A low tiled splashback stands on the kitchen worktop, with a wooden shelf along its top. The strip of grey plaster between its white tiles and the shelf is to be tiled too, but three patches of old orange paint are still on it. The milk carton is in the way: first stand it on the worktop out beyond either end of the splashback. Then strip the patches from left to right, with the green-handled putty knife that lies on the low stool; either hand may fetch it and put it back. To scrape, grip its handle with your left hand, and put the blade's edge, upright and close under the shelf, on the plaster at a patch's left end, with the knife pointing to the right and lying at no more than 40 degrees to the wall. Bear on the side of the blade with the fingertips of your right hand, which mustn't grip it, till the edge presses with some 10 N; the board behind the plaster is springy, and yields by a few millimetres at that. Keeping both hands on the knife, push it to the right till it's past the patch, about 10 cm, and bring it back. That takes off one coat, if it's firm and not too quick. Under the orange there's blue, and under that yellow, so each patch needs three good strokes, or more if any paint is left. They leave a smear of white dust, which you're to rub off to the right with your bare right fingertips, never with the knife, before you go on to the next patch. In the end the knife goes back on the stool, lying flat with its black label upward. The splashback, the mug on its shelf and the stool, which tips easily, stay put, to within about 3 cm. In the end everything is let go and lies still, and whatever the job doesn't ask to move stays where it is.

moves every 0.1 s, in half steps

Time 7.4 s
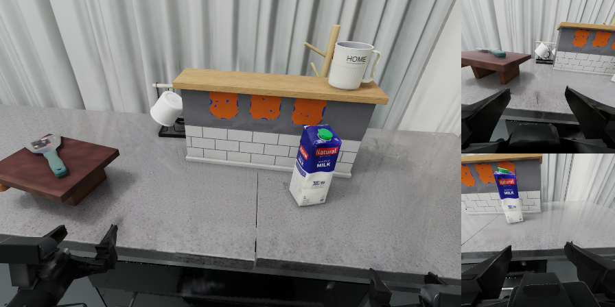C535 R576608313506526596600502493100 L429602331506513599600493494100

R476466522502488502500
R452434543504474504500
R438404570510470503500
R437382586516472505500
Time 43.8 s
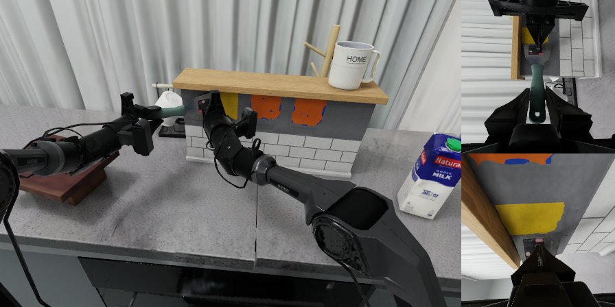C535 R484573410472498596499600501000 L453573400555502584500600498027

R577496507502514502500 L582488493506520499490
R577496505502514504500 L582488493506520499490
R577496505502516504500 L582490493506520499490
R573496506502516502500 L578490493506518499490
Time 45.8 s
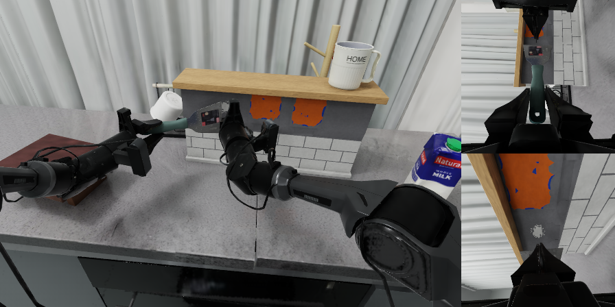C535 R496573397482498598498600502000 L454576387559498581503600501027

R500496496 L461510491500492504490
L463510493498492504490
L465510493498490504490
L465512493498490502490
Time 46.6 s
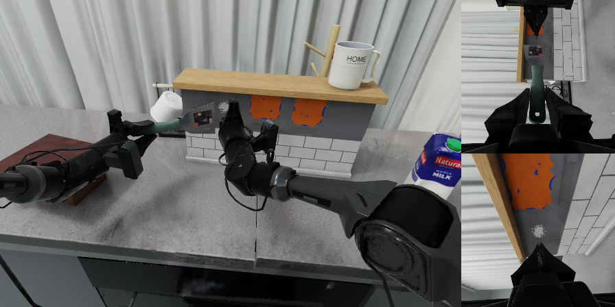C535 R496573396483498598498600502000 L451576385557497582502600502027

L480514502498494502490
L478514502496494502490
L482512504498494504490
L490508503
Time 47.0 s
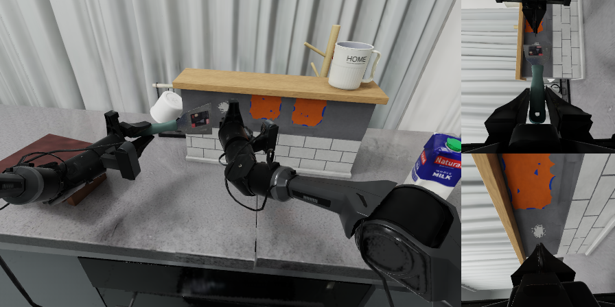C535 R496573396483498598498600502000 L449577384556498583502600501027

L494506503
L496504502
L496504502
hold
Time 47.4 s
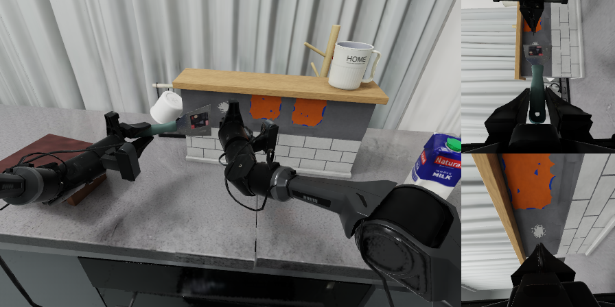C535 R496573396483498598498600502000 L448577385555499583500600501027

hold
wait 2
L468498499496490498490
L438498498494480499490
L425498497494476499490
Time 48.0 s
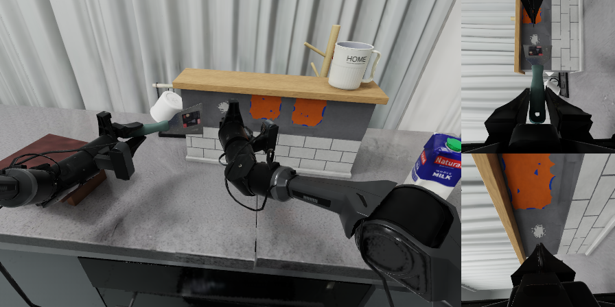C535 R496573396483498598498600502000 L442577385549500587501600500027

R478500520500496500500 L453500496496486500490
R453500540502492500500 L482502498496494500490
R442502549500488500500
R437516558498486498500
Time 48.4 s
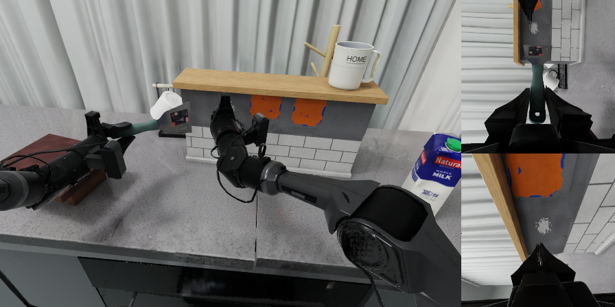C535 R489570401479495598497600505000 L437577385544501590501600498027

R435520562496486496500 L504500498
R443514559496488496500 L504500498
R469512557496492498500 L504500498
R491506555
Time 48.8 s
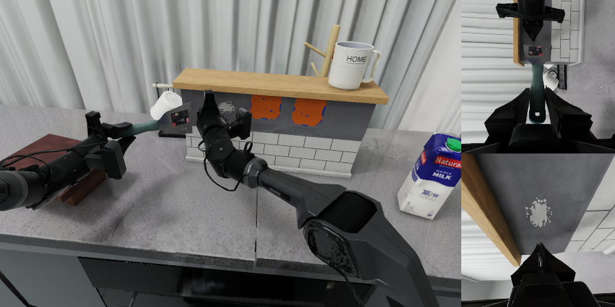C535 R480573410474496596499600504000 L437577384545502590501600498027

R508502541
R515500529
R523498514498498502500
R535498513500500502500
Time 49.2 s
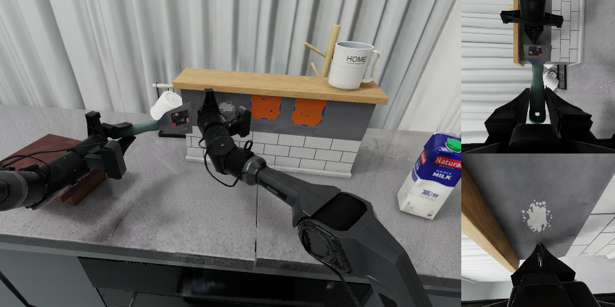C535 R481573412474497596499600503000 L437577384545502590501600497027

R547498512498502502500
R557496511498504502500
R561492509498506502500
R563488506500506502500
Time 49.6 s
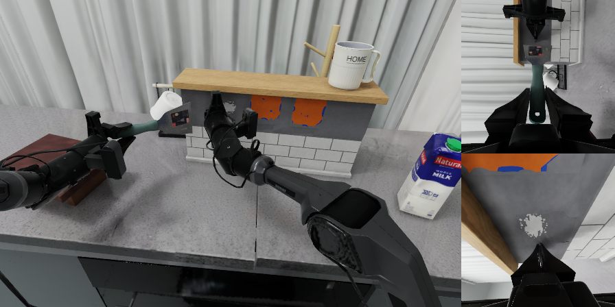C535 R485575412474498597500600502000 L437577384545502590501600497027

R565488506500508504500
R565486506502508504500
R565486506502510504500
R565486506502510504500
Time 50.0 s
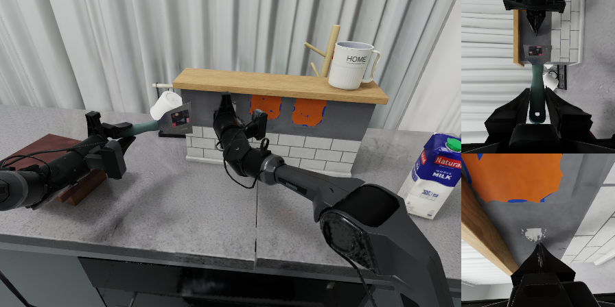C535 R491575411476499597500600501000 L437577384545502589501600497027

R567486506503510506500
R569484506503510506500
R569484506503512506500
R569484504503512506500
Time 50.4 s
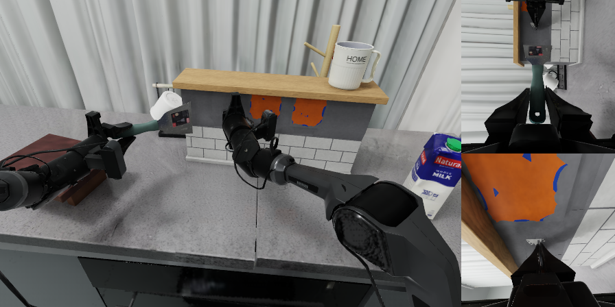C535 R497575411478499597500600501000 L437577384545502589501600497027

R569484506503512506500
R569484504502512504500
R550486477502510504500
R534486457502510504500
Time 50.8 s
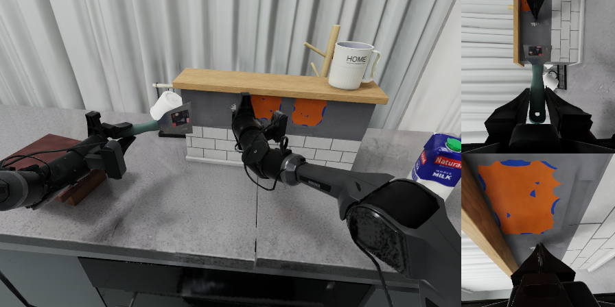C535 R504574408481499598500600501000 L437577384545502589501600497027

R515488444505508506500
R502488460505504506500
R489494463
R487498469
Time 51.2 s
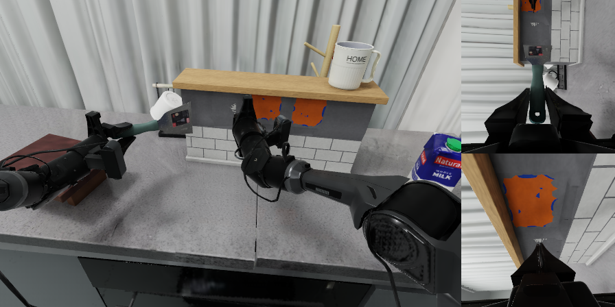C535 R504573401482497598499600502000 L437577384545502589501600497027

R489498471
R490500477
R492500481
R497502484
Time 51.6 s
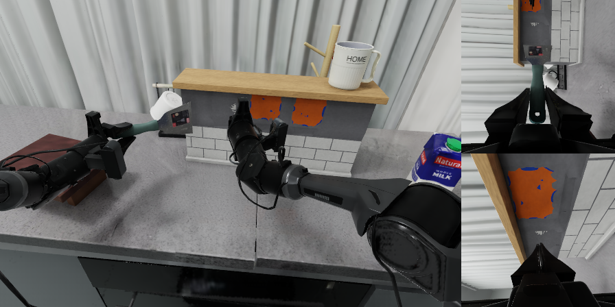C535 R501572397482497598498600503000 L437577384545502589501600497027

R497504486
R497504486
R497504486
R499504490
